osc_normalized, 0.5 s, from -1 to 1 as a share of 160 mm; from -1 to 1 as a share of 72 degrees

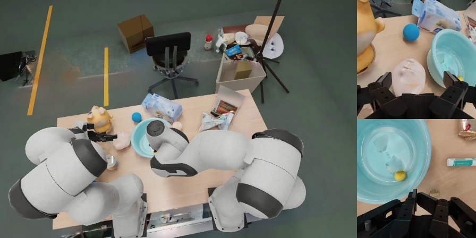R 238 62 151, 7 0 -100, -43 -90 -3, 4. L 352 337 146, 40 -57 -72, -41 -81 42, 85. Camera -123 -5 1179, 46 -3 -89, -7 -100 -1

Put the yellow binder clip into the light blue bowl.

[-0.151, -0.074, -0.099, -0.009, 0.014, 0.093, -0.03, 0.000, 0.000, 0.000, 0.000, 0.000, 0.000, -1.00]
